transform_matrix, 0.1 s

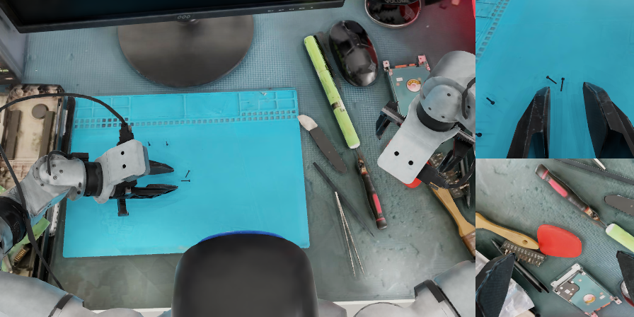R 259 -229 120, -10 4 -99, 64 77 -4, 81. L 259 110 31, 12 -86 -50, -99 -15 2, 23. Camera -2 15 851, 33 -1 -94, -3 -100 0
right matrix: -0.762 0.640 -0.099 0.259 0.640 0.767 0.038 -0.229 0.100 -0.035 -0.994 0.120; gripper: 0.081
left matrix: 0.088 -0.988 0.124 0.259 -0.487 -0.152 -0.860 0.110 0.869 0.015 -0.495 0.031; gripper: 0.023

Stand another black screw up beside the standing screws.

right matrix: -0.762 0.643 -0.079 0.262 0.642 0.765 0.048 -0.228 0.091 -0.014 -0.996 0.124; gripper: 0.082
left matrix: 0.089 -0.988 0.125 0.261 -0.488 -0.152 -0.859 0.102 0.868 0.015 -0.496 0.019; gripper: 0.022
